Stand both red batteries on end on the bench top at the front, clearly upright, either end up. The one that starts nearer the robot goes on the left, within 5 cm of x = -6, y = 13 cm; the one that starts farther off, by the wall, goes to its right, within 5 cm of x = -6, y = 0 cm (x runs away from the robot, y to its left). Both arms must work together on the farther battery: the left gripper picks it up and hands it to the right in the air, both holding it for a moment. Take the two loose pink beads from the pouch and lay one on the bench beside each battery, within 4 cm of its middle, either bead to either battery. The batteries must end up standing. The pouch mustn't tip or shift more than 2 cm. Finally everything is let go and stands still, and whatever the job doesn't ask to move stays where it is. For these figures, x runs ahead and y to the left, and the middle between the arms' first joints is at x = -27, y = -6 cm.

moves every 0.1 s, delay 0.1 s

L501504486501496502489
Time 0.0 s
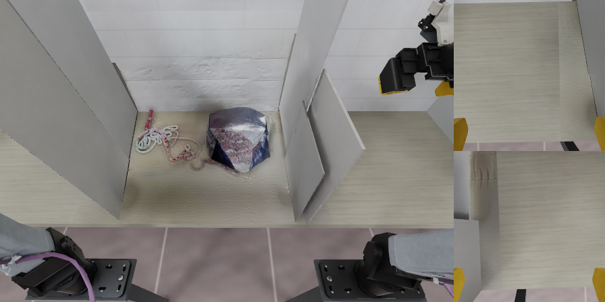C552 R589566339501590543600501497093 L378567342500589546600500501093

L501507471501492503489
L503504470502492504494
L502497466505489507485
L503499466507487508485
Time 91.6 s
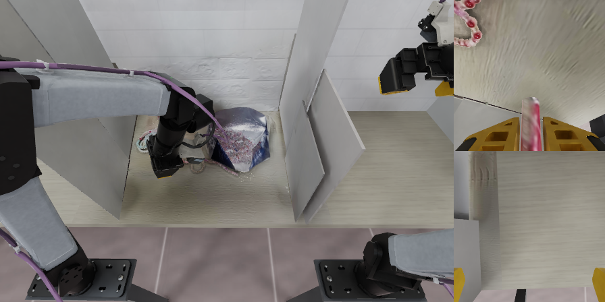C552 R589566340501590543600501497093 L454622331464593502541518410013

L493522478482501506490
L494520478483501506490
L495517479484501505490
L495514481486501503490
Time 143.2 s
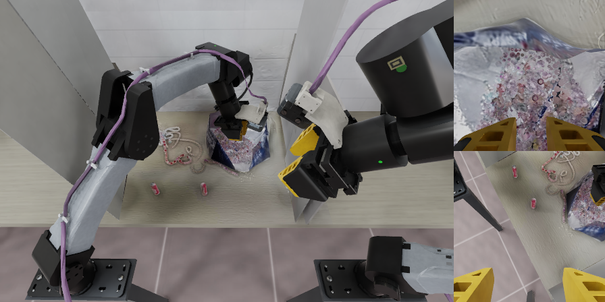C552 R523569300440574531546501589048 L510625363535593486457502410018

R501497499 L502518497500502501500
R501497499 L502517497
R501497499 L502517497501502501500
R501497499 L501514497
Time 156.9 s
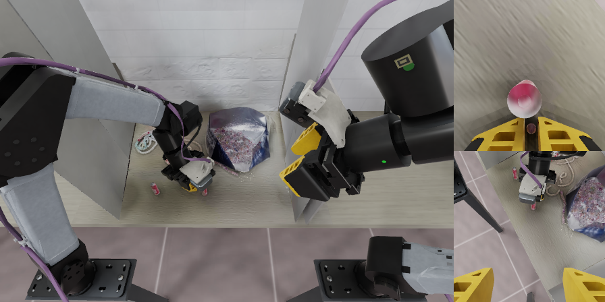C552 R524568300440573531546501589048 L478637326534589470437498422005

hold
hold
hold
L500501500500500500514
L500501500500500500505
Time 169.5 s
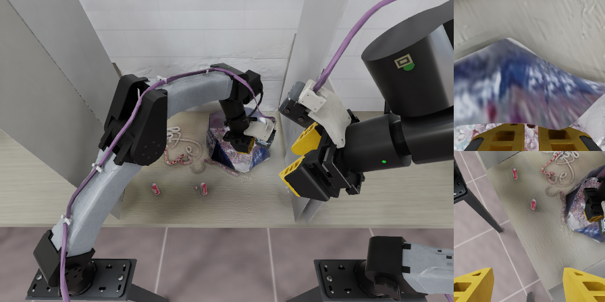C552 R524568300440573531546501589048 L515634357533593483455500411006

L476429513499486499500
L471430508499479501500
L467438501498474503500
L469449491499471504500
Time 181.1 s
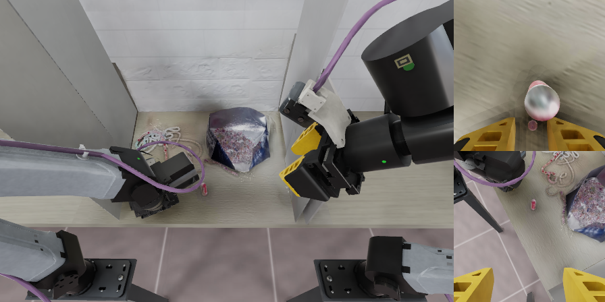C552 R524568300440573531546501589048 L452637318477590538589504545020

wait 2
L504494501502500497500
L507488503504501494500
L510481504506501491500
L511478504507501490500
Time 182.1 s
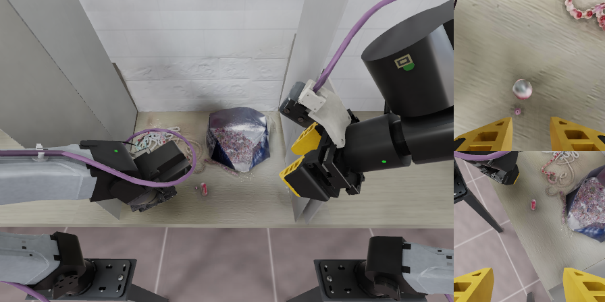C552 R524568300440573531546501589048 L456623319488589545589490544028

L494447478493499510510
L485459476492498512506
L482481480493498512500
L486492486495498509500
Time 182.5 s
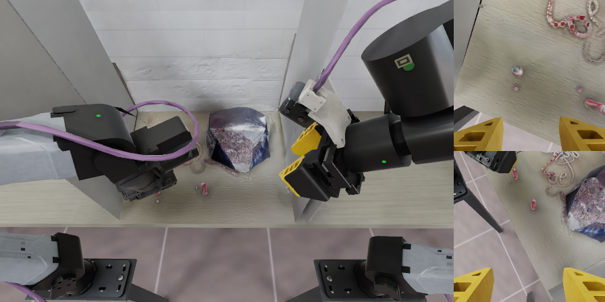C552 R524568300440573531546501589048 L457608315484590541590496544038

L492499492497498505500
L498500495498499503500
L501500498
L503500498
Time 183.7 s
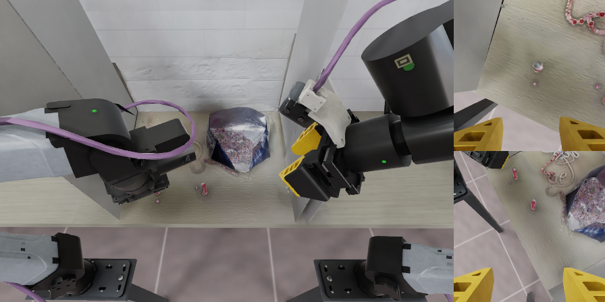C552 R524568300440573531546501589048 L454606312478590538589503545038

L502501500
hold
hold
hold
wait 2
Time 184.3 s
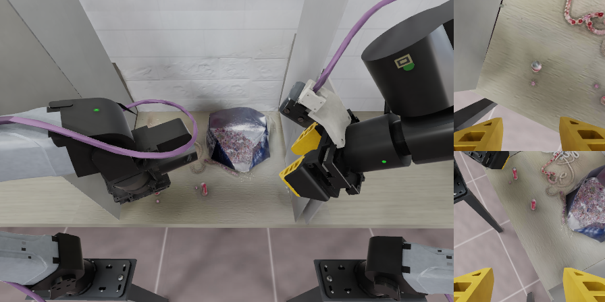C552 R524568300440573531546501589048 L454606312478590538589503545038

hold
hold
hold
hold
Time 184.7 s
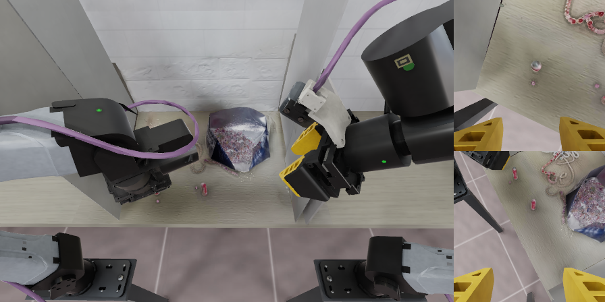C552 R524568300440573531546501589048 L455606312477590538589503545038

hold
hold
hold
hold
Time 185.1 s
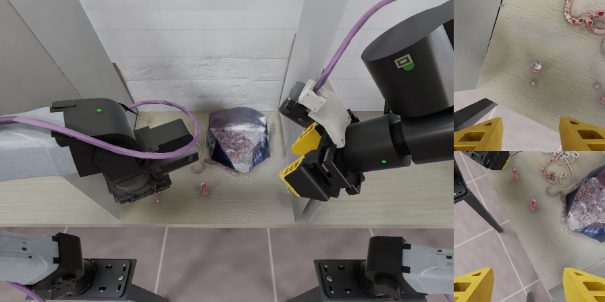C552 R524568300440573531546501589048 L455606312477590538589503545038

hold
hold
hold
hold
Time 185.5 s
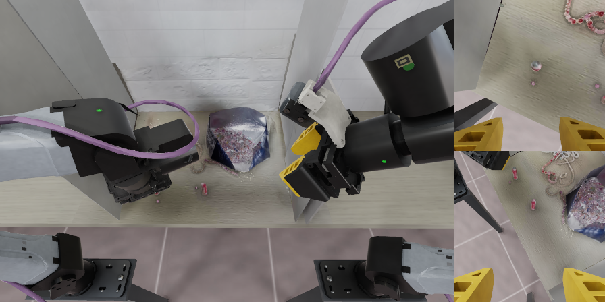C552 R524568300440573531546501589048 L455606312477590538589504545038

hold
hold
hold
hold
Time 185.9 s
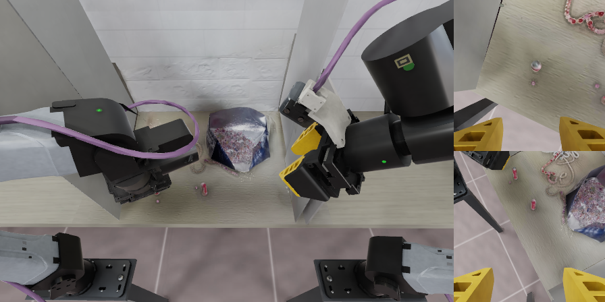C552 R524568300440573531546501589048 L455606312477590538589503545038

done
